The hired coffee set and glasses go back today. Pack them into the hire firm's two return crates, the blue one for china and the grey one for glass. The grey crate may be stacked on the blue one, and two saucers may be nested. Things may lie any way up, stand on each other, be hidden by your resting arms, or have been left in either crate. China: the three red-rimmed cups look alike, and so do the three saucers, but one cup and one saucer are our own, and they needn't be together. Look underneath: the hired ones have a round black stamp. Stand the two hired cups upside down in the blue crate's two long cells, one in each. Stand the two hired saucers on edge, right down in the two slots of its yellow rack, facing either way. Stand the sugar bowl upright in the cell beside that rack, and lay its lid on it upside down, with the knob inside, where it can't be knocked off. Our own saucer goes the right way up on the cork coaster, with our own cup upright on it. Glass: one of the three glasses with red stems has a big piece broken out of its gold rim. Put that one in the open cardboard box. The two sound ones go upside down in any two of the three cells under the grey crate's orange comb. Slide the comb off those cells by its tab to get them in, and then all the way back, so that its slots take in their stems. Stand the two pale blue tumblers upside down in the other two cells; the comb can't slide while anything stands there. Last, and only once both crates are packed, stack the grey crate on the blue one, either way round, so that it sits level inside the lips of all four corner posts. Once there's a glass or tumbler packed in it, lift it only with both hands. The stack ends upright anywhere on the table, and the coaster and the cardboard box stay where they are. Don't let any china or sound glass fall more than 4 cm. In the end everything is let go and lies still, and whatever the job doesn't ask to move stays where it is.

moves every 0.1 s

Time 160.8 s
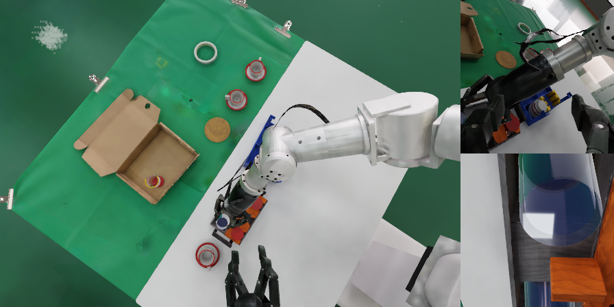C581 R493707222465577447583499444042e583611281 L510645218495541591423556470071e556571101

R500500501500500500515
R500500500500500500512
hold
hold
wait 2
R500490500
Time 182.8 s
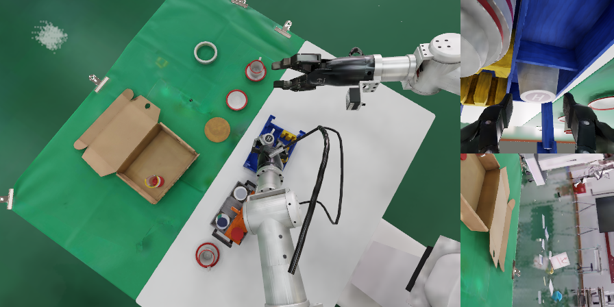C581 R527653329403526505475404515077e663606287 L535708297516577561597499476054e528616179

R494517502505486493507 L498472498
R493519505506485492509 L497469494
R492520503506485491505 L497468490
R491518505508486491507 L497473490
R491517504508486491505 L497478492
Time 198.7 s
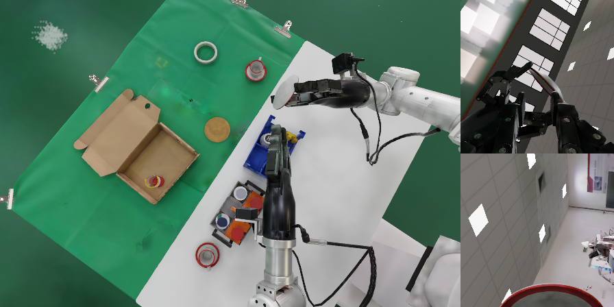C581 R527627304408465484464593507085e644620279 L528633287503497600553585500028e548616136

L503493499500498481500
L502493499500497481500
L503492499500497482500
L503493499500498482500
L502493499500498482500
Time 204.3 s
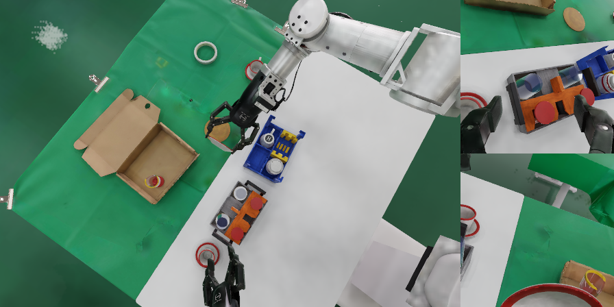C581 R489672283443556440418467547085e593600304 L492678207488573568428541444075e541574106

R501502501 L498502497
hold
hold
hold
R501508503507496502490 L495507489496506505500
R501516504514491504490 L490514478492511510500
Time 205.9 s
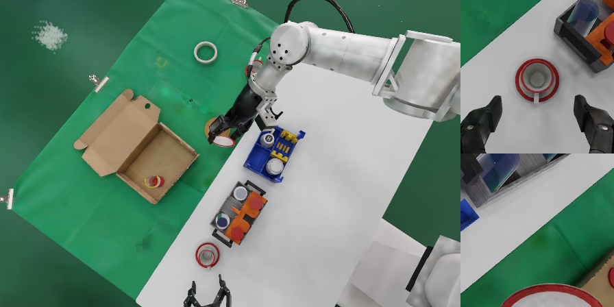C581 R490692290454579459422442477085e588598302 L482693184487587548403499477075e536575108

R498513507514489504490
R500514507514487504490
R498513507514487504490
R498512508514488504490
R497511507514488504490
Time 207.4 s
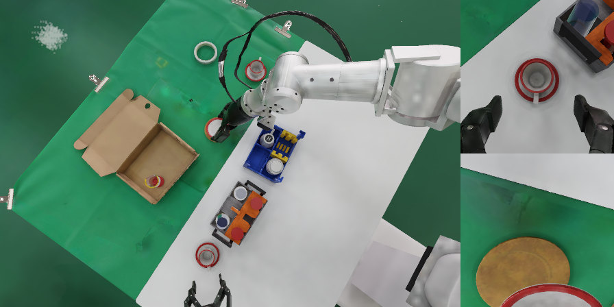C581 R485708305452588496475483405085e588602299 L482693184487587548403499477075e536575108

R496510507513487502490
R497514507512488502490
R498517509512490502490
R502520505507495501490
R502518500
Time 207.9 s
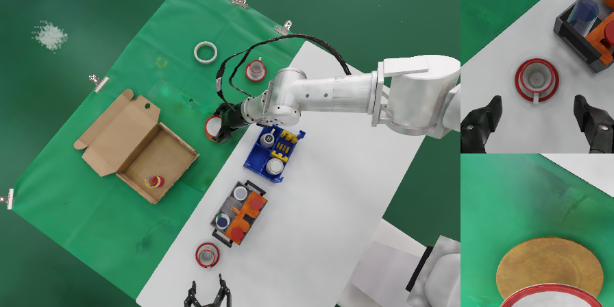C581 R483715308449586504492500400085e586604295 L482693184487587548403499477075e536575108

R502515500
R501512501
R501507501
R501506502
R500507501
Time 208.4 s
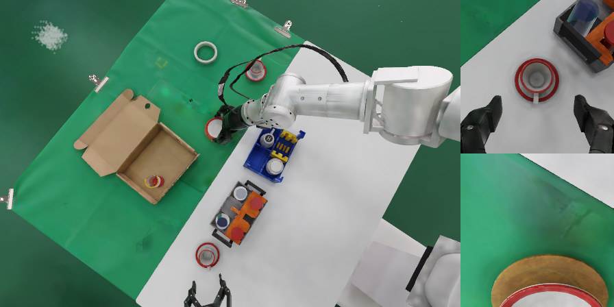C581 R484720308449586504492500400085e584605291 L482693184487587548403499477075e536575108

R500508501
R500507501
R500505502
R500502502
R501501502
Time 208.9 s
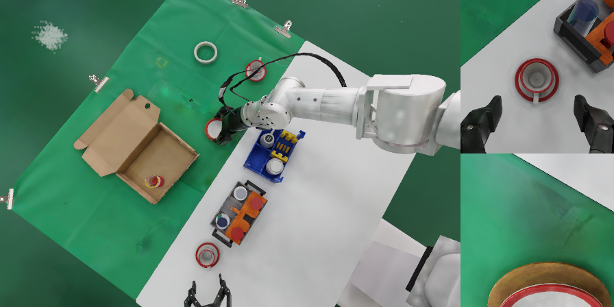C581 R483723308449586504492500400085e580605287 L482693184487587548403499477075e536575108

R501501501
R501501501
R502501501
R502501501
R502501501
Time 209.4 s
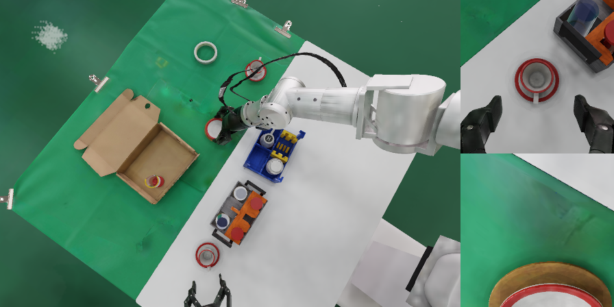C581 R483723308449586504492500400085e580605287 L482693184487587548403499477075e536575108

hold
hold
R501501500500500499515
R501501500500500499515
R500500500499500500512
R497498500
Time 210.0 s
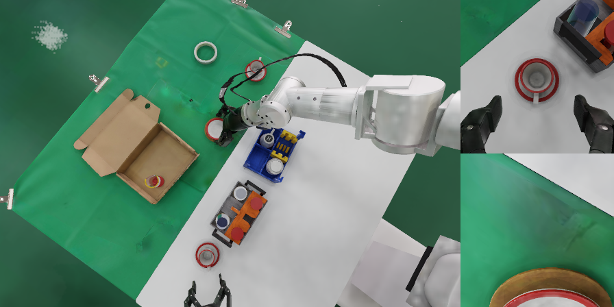C581 R484723308450586503492499400099e580605287 L482693184487587548403499477075e536575108

R498499501
R498499499
hold
R500490500 L499508504
R500481500 L497516508
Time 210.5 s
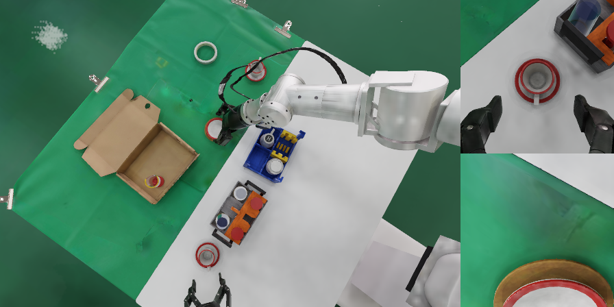C581 R484720309450586504490499401099e582604290 L482695185487587548403499477075e536578110

R501475497 L497522513
R501473495 L495526516
R504469497 L496527517
R505465498 L495526516
R505470498e519499513 L495521513
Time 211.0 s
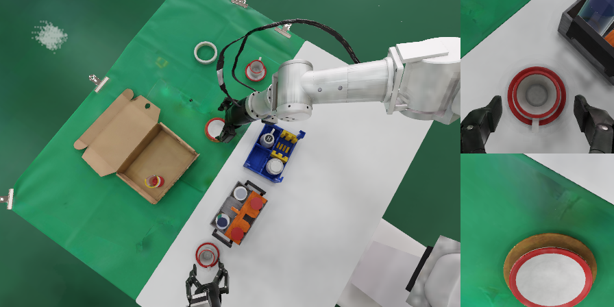C581 R487706309450587504492500400099e593602302 L480708193487587548403499477075e536592117

R504476497e515502507 L496517510
R502488496 L497515508
R500497499 L499514507
L499508504
L499503500
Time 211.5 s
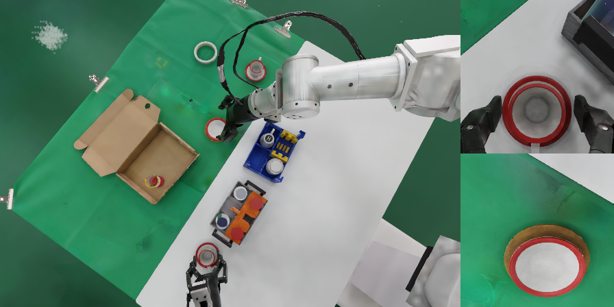C581 R487701308449586503492499400099e596602304 L479714196487586549403499476075e535598122

L500501498500499500465
L501501499500499500465
L501500499500500500473
L500500499500500500486
L500500499500500499486
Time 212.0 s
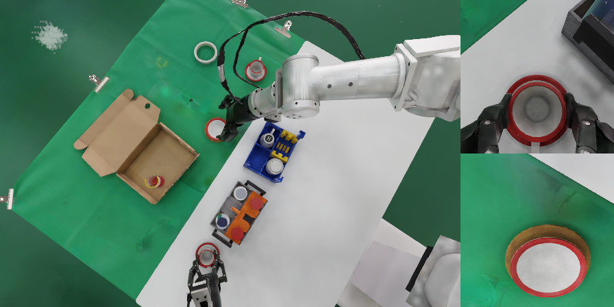C581 R487701308450586503492499400099e596602304 L479714196487586549403499476055e535598121

L499500499500500500486
R503494497497503500500 L499489500
R505488494494505501500 L500478500
R509480490490507502494 L501472504502498498490
R512475487486509501494 L504473508505496496490
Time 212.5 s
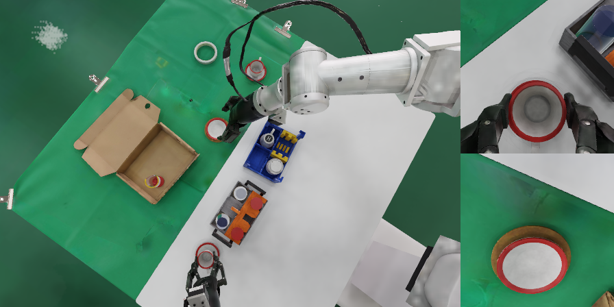C581 R490696304449586497483487402097e601601307 L480706198487585551404502473055e535593118

R513471486485510501491 L508476513509493493490
R512469486486510502494 L510479514511491491490
R513470485486510502492 L510480515511490490490
R513471485485510501495 L509480515511490490490
R513471485484509500493 L510479517512490489490
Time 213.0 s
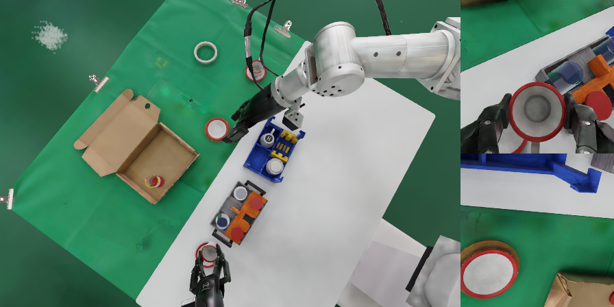C581 R497680296445582483466460415085e612599312 L484693206491575565412525459055e538592115

R513470487485509500495 L511480517512490489490
R513471488485510499492 L510481517512491488490
R514471486485509499495 L511480517512491487490
R514471486485509499493 L509479517511491487490
R514471486485509498495 L510480517511492487490
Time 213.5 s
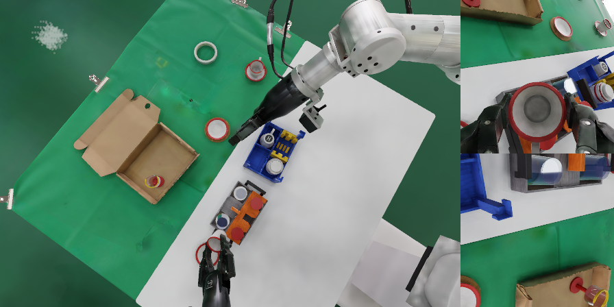C581 R504665288443576470451438438076e621597315 L489682216495561579429553454055e542594115

R514472486485509497494 L510480518512493487490e509511504
R513471487485508497500 L510480517512493487490
R514472487484508496494 L509478517511494486490
R514472487484508496500 L510479517511495485490
R514472487485508496500 L509479519511495486490
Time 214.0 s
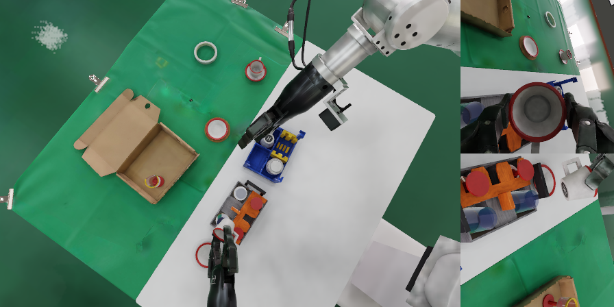C581 R510650280442569456439428468068e628593317 L494671225498544590451578461055e545599117

R514472487485508495500 L510480519511495485490
R514472486485507494500 L511478518511496485490
R514472486485506494500 L510479518511497485490
R514472487485506494500 L510479519511498484490
R514473487485507494500 L510479519511498484490
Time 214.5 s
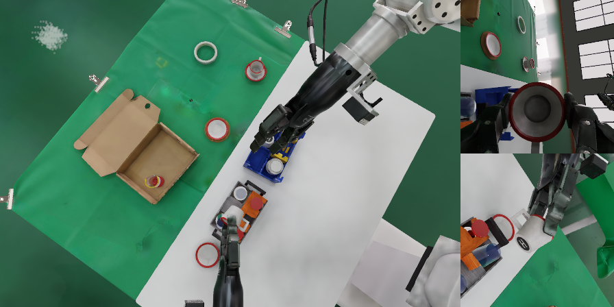C581 R516636273442561445429430496067e633590318 L499661233502527596476594474055e546603121

R514474487485506494500 L510478519511498484490
R513475487486505494500e509498499 L511478519511499484490
R510482491490504495500e506499499 L510478519511500485490
R507486493493503497500 L510478519511501484490
R505494497497501498500 L510478518510502484490
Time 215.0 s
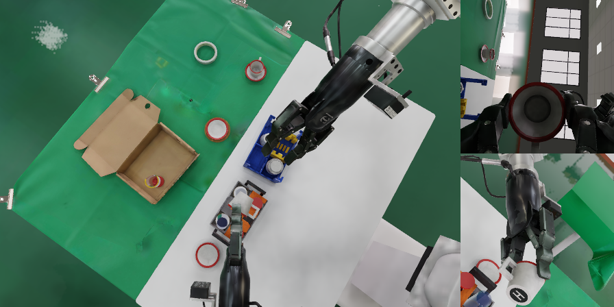C581 R522625267442553438424438518067e638589318 L504650243505507600506600493055e547609127

R502499499 L510478518510502484490
L509478518510502484490
L509481517509503486490
L506487512506502491490
L505489509505501493490
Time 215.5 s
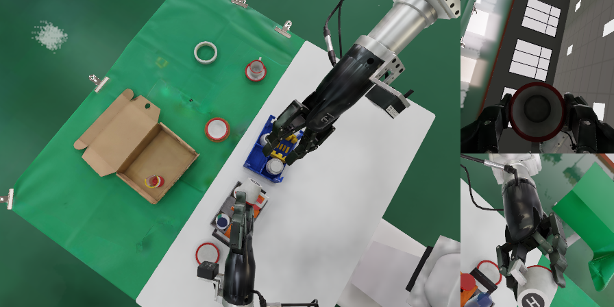C581 R522624267443553437423438518067e638588318 L508641251508490599532595507055e546614133

L505489508505501493490
L505490508505502493490
L503492507504502495490
L502493506503501496490
L501495503502500497490
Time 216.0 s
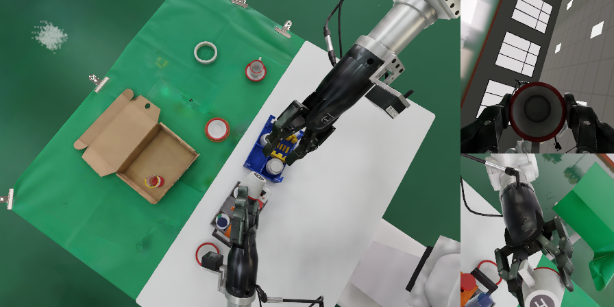C581 R522624267443553437423439518067e638588318 L510637254509482598542590513055e546616137

L502495503502501498490
L503494504503501497490
L503493505503501496490
L502495504502501497490
L501497502
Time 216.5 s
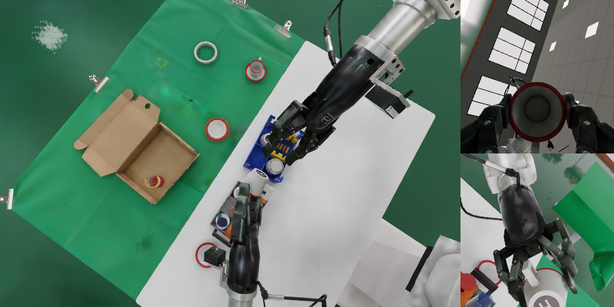C581 R522624267443553437423439518067e638588318 L511635256509478597547587515055e546617139

hold
hold
hold
R495505495
R489510489
R486511484
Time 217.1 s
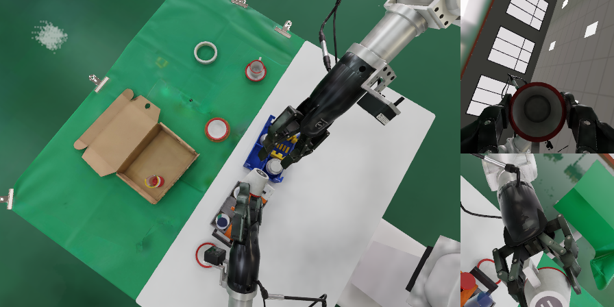C581 R520628265443554438423439518067e636590317 L511634256509478597547587515055e546617139

R485512483
R486511484
R488510485
R493505492
R498501497
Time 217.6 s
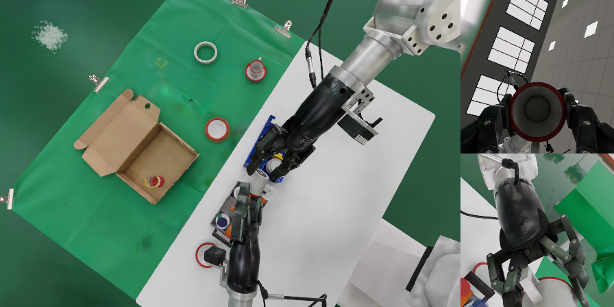C581 R515632258443553437423439518067e631594316 L511634256509478597547587515055e546617139

R499500501499501500461
R499500501499501500461
R499500501499501500472
R499499501500501500487
R499499501500500500487
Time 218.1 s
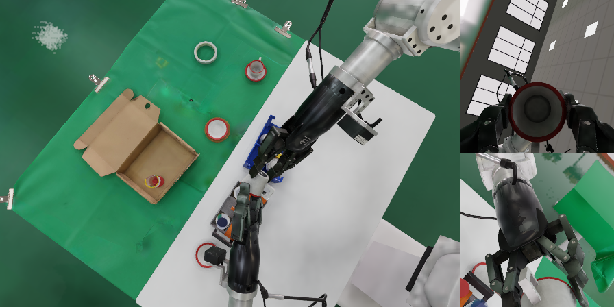C581 R514632258443553437423439518042e631594316 L511634256509478597547587515055e546617139

R499499501500500500487
L499500499500500500522
L499500499500500500522
L500500500500500500518
L500501500500500500507
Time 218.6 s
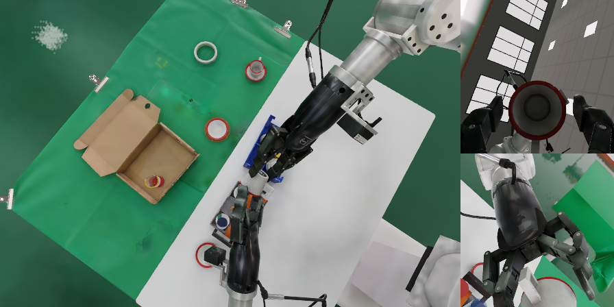C581 R514632259443553438423439519042e631594316 L511634256509478597547587516074e546617139

hold
hold
hold
L499502490
L498504481
L496508474
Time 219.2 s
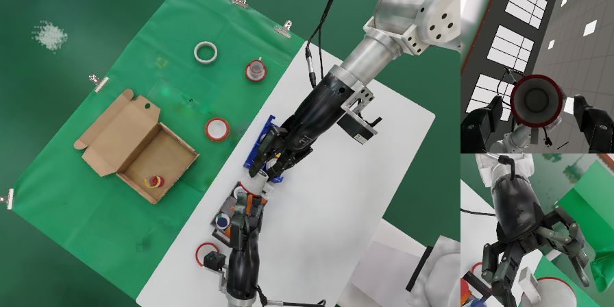C581 R514632259443553438423439518042e631594316 L511635251510477597547587516075e546616138

L496510471498499500500
R503500505503498501490 L494514472495498504500
R505500510507497502490 L493515475494498509500
R507499519511494504490 L492517479492498512507
R510498522514491505490 L491519482490498514507
